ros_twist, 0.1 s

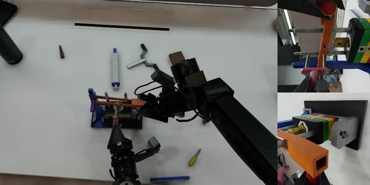R 388 -1 118, 1 70 -72, -1 -72 -70, 13. L 341 68 135, 96 28 -1, -1 -1 -100, 12. Camera 149 0 765, 42 2 -91, 5 -100 0

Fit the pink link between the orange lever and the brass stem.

right_twist: {linear: {x: 0.000, y: 0.000, z: 0.000}, angular: {x: 0.00, y: 0.00, z: 0.00}}
right_gripper: {position: 0.000}
left_twist: {linear: {x: 0.075, y: 0.002, z: -0.047}, angular: {x: -0.03, y: -0.04, z: 0.05}}
left_gripper: {position: 0.000}
